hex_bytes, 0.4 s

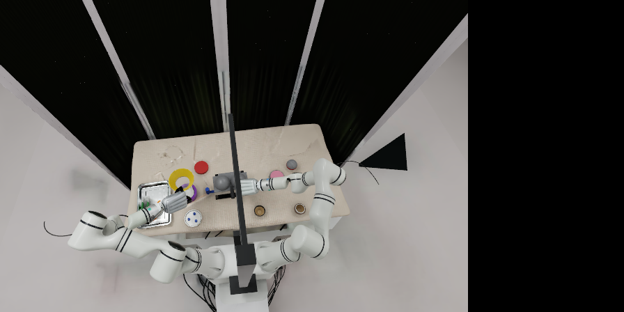R 41 1234 506, 0 100 0, -99 0 -14, 18, tips -14 91 116, -33 108 146, -43 76 115, -55 77 96, -72 81 90. L -272 1122 439, -5 87 50, 100 0 10, 38, tips 11 84 123, 31 116 153, 28 82 89, 43 83 79, 60 85 70. Camera 1340, -2 86 51, 100 2 0

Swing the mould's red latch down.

8378028348136637FFE74800800800800800800800800800800800800800800800800800800800800800955800800800800800800800800800800800800800800800
